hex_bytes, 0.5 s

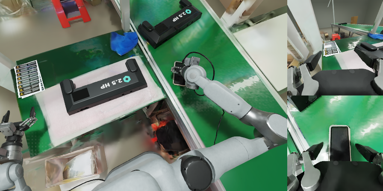R 294 853 491, 9 84 53, 99 0 -16, 99. L -533 751 199, -20 24 95, 98 1 20, 100. Camera 880, 6 94 35, 100 -7 0

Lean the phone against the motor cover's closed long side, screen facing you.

7F88238248017FA807002800800800800800800000
